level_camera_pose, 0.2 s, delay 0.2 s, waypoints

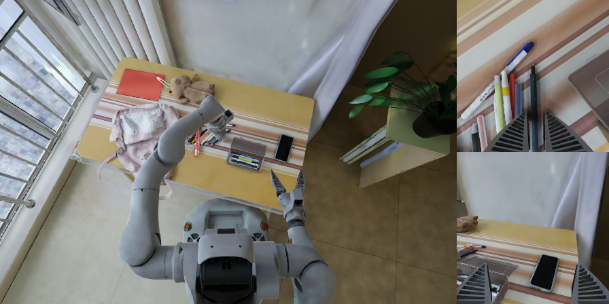R 264 1079 286, 0 38 93, 100 -1 1, 119. L -32 1260 524, 8 99 7, 67 0 -74, 21. Camera 1277, 1 94 33, 100 -1 0
R566770321500538593600499501119 L492815381508599507567500426021

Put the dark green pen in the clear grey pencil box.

L492815381507599508568501426003
